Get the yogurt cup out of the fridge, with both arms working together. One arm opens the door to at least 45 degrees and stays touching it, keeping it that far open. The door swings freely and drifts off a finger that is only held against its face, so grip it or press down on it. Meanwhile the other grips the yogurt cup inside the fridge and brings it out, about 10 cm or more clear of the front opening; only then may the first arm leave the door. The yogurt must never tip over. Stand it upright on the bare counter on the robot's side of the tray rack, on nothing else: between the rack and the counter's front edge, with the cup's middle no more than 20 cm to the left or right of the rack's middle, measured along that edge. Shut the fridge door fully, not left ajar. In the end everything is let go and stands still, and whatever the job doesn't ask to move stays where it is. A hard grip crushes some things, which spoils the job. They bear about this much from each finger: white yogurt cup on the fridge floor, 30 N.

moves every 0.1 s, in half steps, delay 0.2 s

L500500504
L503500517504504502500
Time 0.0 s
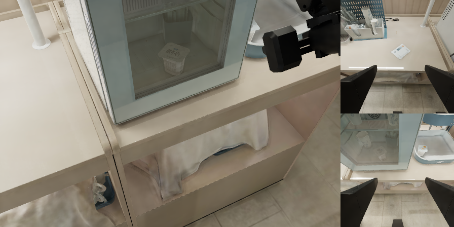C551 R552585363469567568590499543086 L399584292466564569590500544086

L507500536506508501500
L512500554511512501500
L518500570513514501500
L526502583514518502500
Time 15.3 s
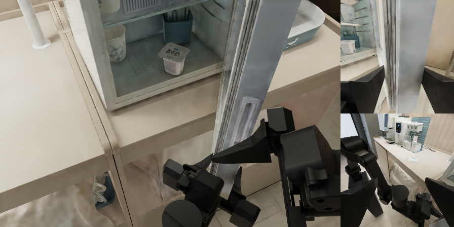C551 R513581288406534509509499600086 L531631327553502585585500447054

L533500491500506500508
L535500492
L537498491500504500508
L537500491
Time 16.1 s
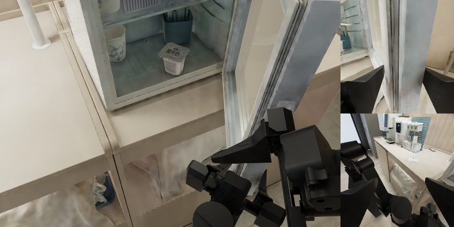C551 R513581288406534509509499600086 L542631326554502584584501446058

R500500513501506503500 L538500494499506502508
R499502513500506500500 L538500494
R500500513500506500500 L536498495
R500500520499508502500 L535500496500504500508
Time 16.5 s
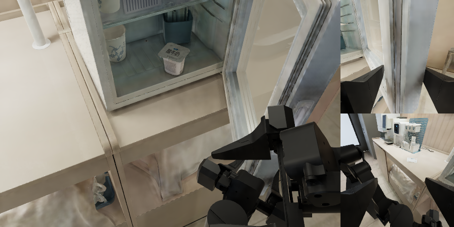C551 R513581290406533512512499599086 L548631327556503583583501444061

R498502528499512502500 L536500495
R499502530501514503500 L537500495500506500500
R499502530502514501500 L537502497500506500508
R500502529500514500500 L534500498
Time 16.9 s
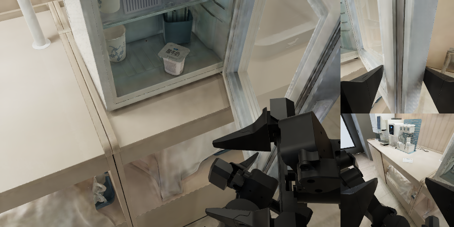C551 R513581295407532519520499598086 L554631327556502583583501444063

R500502529500514500500 L534500498500506500508
R499502530501514503500 L536502499
R498502532501514503500 L535500501500504500508
R497502530500512500500 L535502501
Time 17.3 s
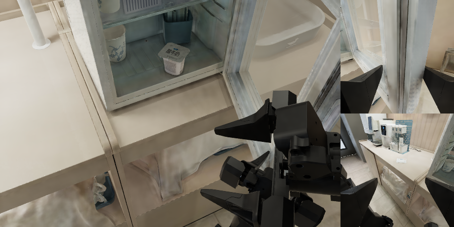C551 R513581301409531528529499596086 L560631328558502582582501442066

R498502528500512500500 L530500501499504502508
R499502526500512500500 L529502500
R500502524500512500500 L529500500
R498504523500510500500 L528502502500504500508
